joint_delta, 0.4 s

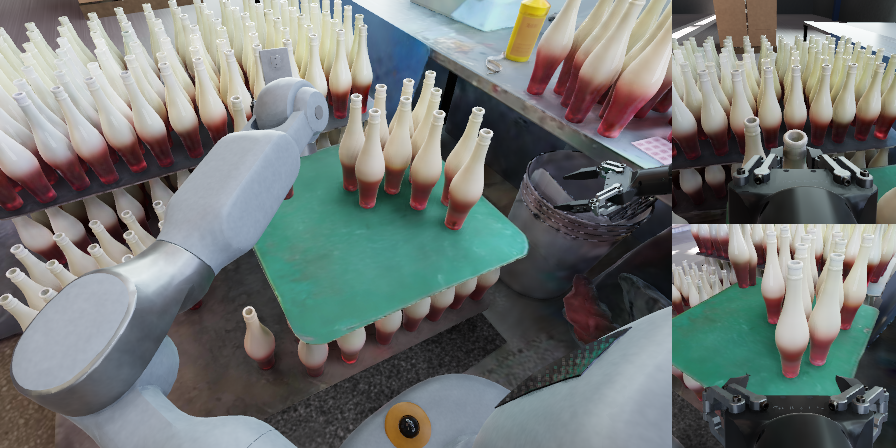R joints -144 49 112 123 58 -30 -47, 304 -444 207, 75 32 -58, 39 -92 0, 102. L joints -23 -69 50 -78 -105 28 -45, 771 -50 305, 85 -28 -44, -31 -95 1, 28. Camera 107 237 705, 56 -38 -74, -56 -83 0

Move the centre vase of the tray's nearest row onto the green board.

L500453532543514479532472
